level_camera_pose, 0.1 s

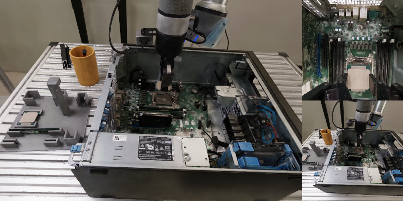R 58 365 432, -1 100 -1, 1 1 100, 42. Camera 470, 4 72 70, 100 -5 0
R515591358499600499501501600042

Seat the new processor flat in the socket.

R516603360499600500501500600002
